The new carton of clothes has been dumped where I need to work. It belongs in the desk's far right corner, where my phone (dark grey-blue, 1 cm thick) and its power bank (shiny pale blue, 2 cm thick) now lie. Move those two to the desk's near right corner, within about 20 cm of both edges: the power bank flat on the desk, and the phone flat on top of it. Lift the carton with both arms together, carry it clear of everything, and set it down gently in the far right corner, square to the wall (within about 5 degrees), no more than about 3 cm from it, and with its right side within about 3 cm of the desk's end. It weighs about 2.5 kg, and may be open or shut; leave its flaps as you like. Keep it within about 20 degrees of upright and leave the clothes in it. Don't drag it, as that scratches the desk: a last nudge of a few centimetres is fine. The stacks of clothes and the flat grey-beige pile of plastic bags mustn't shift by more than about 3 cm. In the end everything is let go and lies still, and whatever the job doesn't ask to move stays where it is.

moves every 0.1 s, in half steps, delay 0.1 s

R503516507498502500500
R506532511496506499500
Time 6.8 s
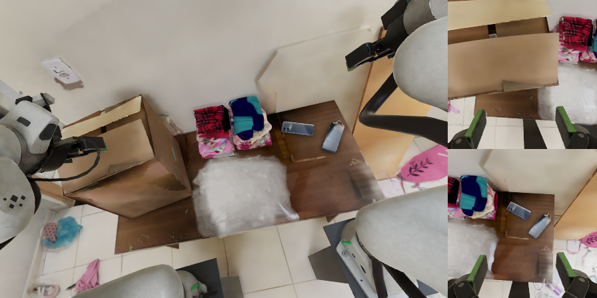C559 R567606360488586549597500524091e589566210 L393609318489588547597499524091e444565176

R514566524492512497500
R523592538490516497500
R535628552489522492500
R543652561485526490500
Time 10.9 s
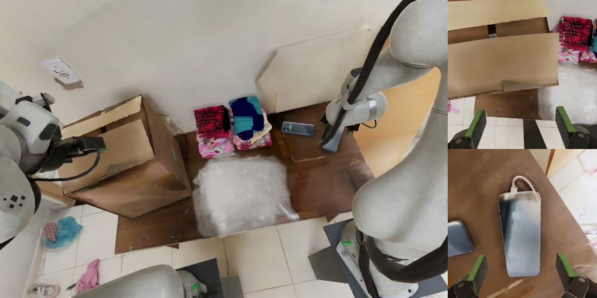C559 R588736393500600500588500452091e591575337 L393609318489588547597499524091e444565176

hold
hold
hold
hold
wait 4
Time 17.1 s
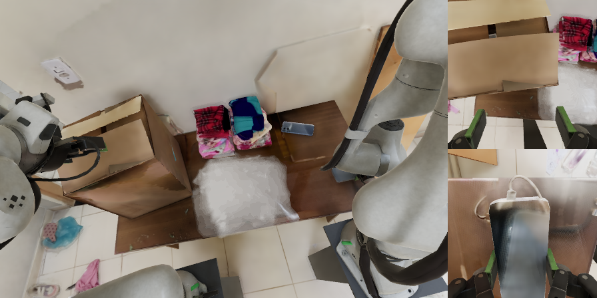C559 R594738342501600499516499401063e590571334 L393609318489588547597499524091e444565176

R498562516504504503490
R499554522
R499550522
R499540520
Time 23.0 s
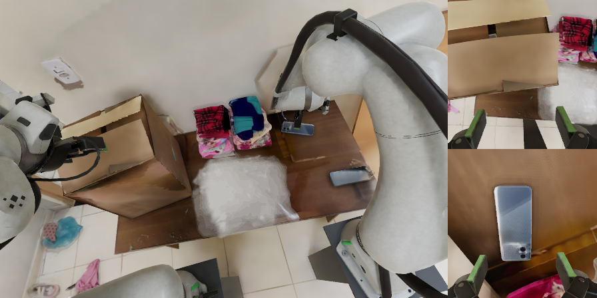C559 R547731409498600500474500404091e552578336 L393609318489588547597499524091e444565176

R517530519
R512526514
R505518509
R501508504
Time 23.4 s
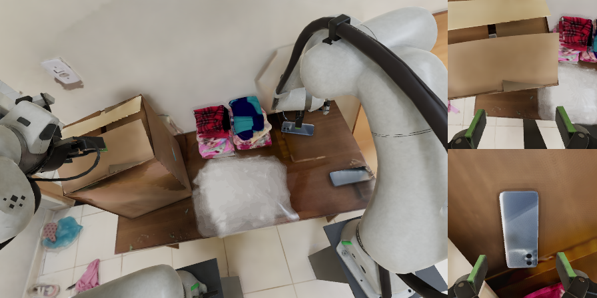C559 R550735411500600500472500404091e551580338 L393609318489588547597499524091e444565176

hold
R500492498
R501492496
R501492496
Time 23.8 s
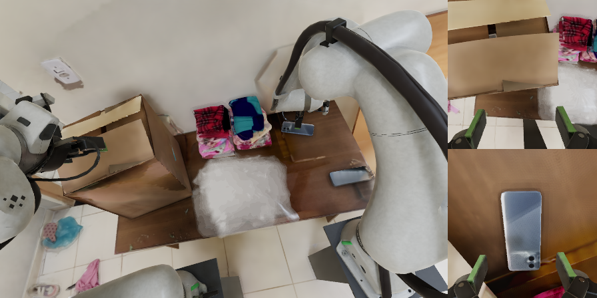C559 R550736412500600500472500404091e551582339 L393609318489588547597499524091e444565176

R501492496
R501492496
R501492496
R501492496
R499492494
R499494494
R499496492
R501498492
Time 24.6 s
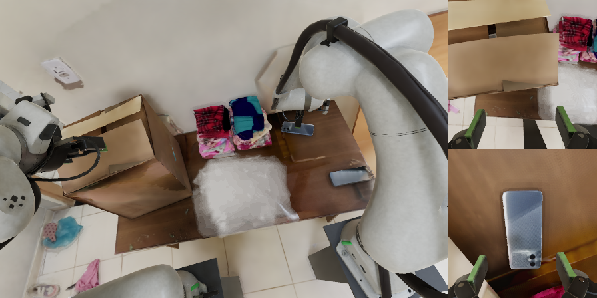C559 R550735412500600501472500404091e551582339 L393609318489588547597499524091e444565176

R501500492
R503500496
hold
hold
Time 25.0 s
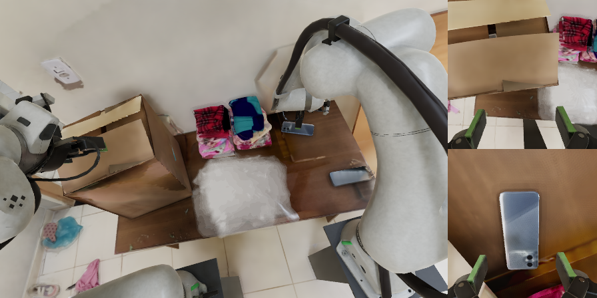C559 R550735411500600500472500404091e551581339 L393609318489588547597499524091e444565176

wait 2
R500518502
R500536500
R502564500
R504592503
R505598505
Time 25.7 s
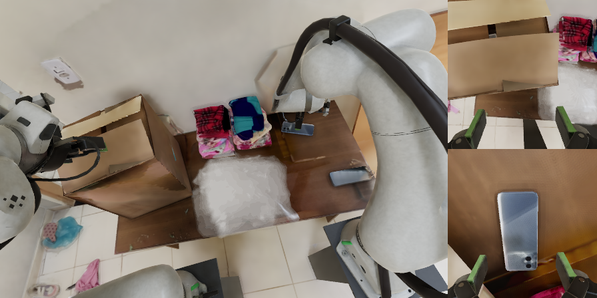C559 R549737410499600500472500404091e552582339 L393609318489588547597499524091e444565176

R504596513
R501572520
R498548524
R496532524
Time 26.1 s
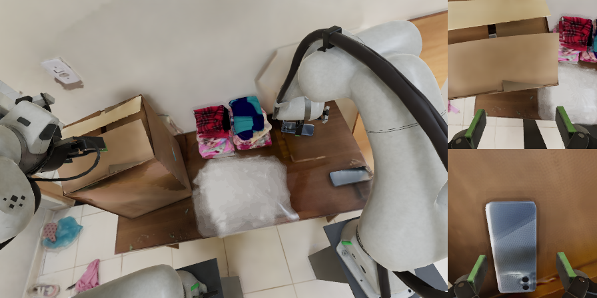C559 R550747408500600500472500404091e552589342 L393609318489588547597499524091e444565176

R497522520
R497520518
R500522514
R500522512
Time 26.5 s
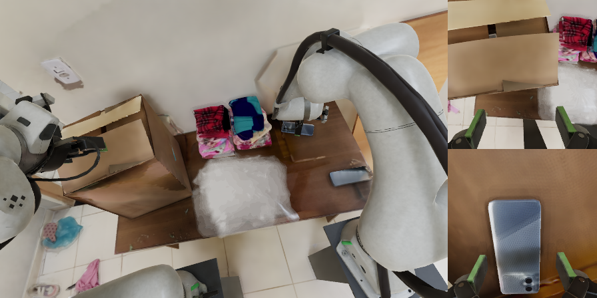C559 R550748410500600500472500404091e552591343 L393609318489588547597499524091e444565176

R501518508
R499512504498500500460
R500504502498500500460
R498498500498500500460
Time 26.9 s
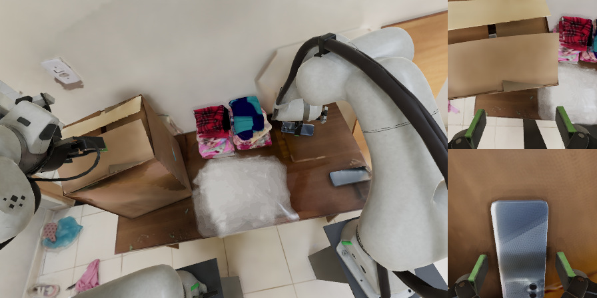C559 R550751411500600500472500404081e551593344 L393609318489588547597499524091e444565176

R498494498500502500460
R501494496500502500460
R501494496500500500460
R501494496500500500460
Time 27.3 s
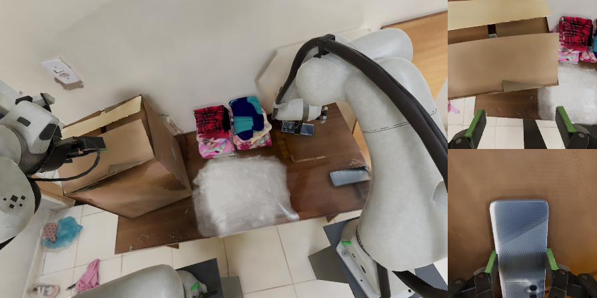C559 R550751411500600500472500404063e551594344 L393609318489588547597499524091e444565176

R501494496
R501494496
R501494496
R501494496
R501494496
R501494496
R501494496
R501494496
R501494496
R500494498
R500494498
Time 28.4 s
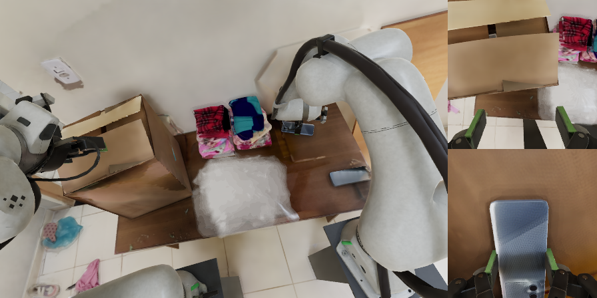C559 R550751411500600500472500404063e551594344 L393609318489588547597499524091e444565176

R498496500
hold
hold
hold
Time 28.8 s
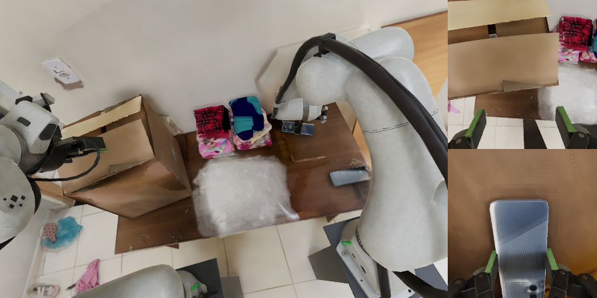C559 R550750411500600500472500404063e551592344 L393609318489588547597499524091e444565176

hold
R500470500
R500440500
R516406476500496500490
R530382448498492500490
R558404402498484500490
R579434364498478500490
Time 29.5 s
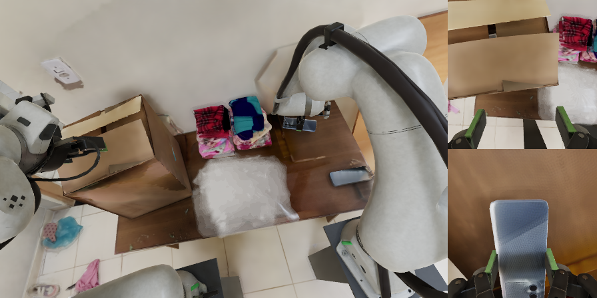C559 R552739409500600501474501403063e552584340 L393609318489588547597499524091e444565176

R593464342498476500490
R600484335500474500490
R597492341502474502490
R592490348503474505490
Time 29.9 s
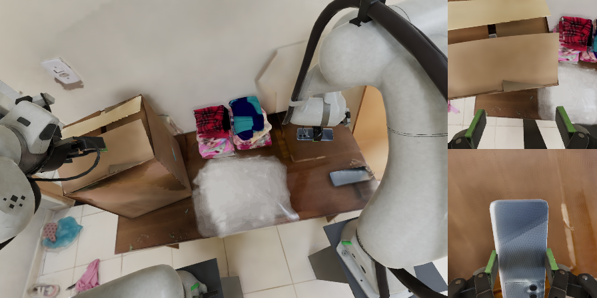C559 R566734386502600498486499401063e560572335 L393609318489588547597499524091e444565176

R589486354503474505490
R588484360503472505490
R585484365503472505490
R581484369505472505490
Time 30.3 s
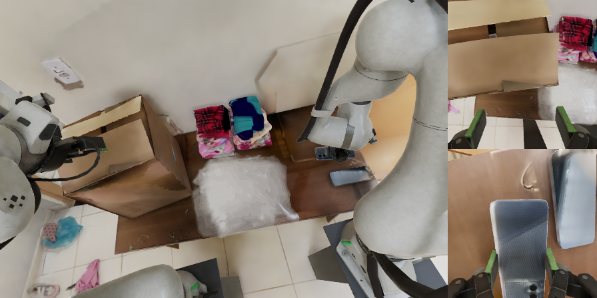C559 R582735361502600497499497400063e574567333 L393609318489588547597499524091e444565176

R563502392505474505490
R550520415507478505490
R520538459507484505490
R499554492507490505490
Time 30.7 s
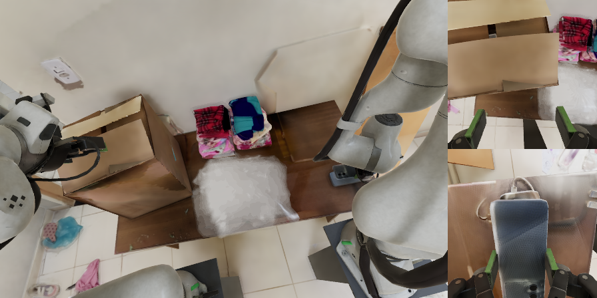C559 R595735342502600497510497401063e589567331 L393609318489588547597499524091e444565176

R486558514505494505490
R480556525505496505490
R483552534505496505490
R484548536507496505490
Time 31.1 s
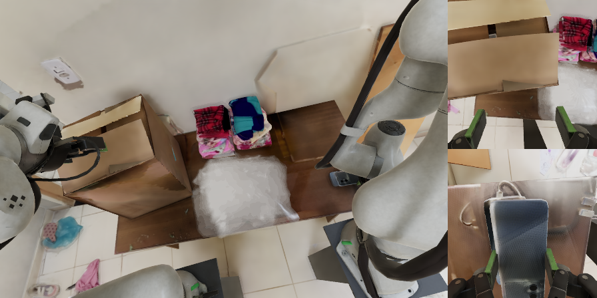C559 R596739338502600497512497401063e593572334 L393609318489588547597499524091e444565176

R487538534507496505490
R485530532507496505490
R485524530507496505490
R485520530507498505490
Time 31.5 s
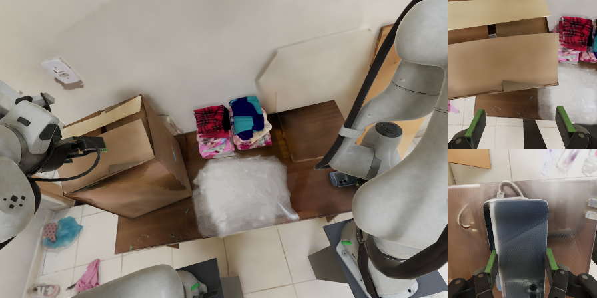C559 R596742338502600497512497401063e593576337 L393609318489588547597499524091e444565176

R485520530507498505490
R485520530505498505490
R488520526505498505521
R491516517503502505521
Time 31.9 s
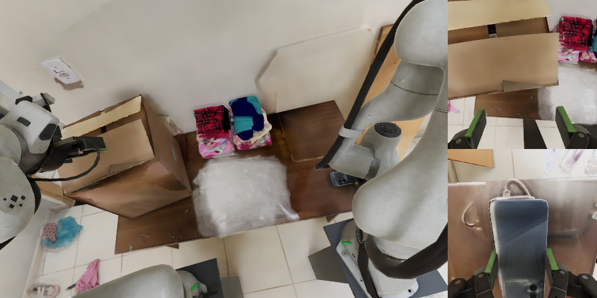C559 R595743340502600499514498401063e594577337 L393609318489588547597499524091e444565176

R495510509502502502521
R498504502500502502513
hold
R498496498
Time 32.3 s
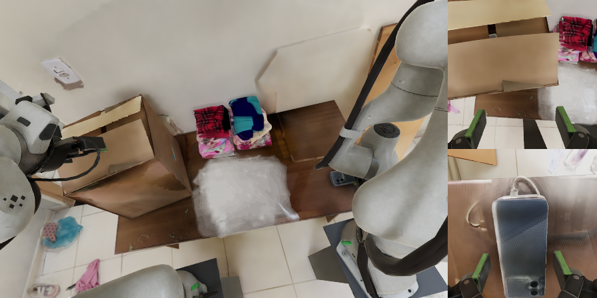C559 R594745342500600500514500401084e595579338 L393609318489588547597499524091e444565176

R498496498
R499496496
R499496496
R499496496
R499496496
R499496496
R499496496
R498496498
R500496498
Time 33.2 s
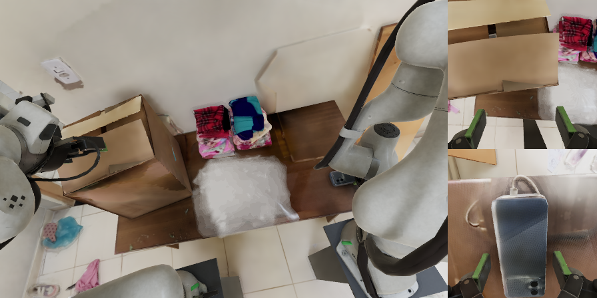C559 R594745342500600500514500401084e595579338 L393609318489588547597499524091e444565176

R500496500
R500496500
R500496500
R500496500
R500496500
R500496500
R500496500
R500496500
R500496500
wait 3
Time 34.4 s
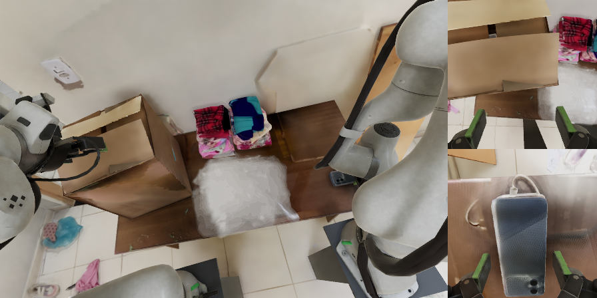C559 R594745342500600500514500401084e595578338 L393609318489588547597499524091e444565176

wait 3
R502482498 L490504513496500497500
R502464498 L480508525491498493500
R502438500 L458518552482496485500
R502416500 L439524580473494478500
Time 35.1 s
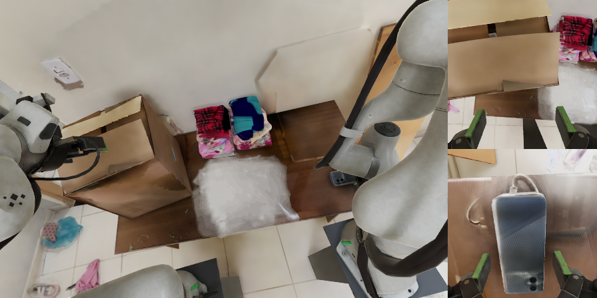C559 R594743342500600499514499401084e595576336 L392610319490588546597498524091e442562179

R502396500502502500505 L416540611462494474500
R502384498502502498505 L404556637452494470500
R500384498502502498506 L400574649447494478500
R500386498 L401586655446494486500
